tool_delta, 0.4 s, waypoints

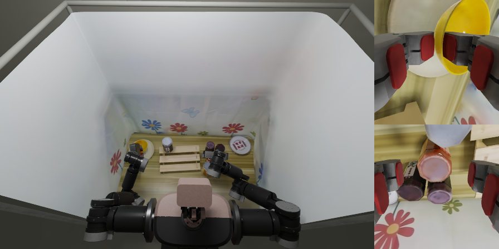R 175 1160 521, 4 92 38, -99 -1 14, 106. L -367 1253 602, -9 87 48, -16 -49 86, 15. Camera 1314, 0 82 57, 100 0 0

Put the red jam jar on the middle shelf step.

R500500500500500500501 L507498504497500499499
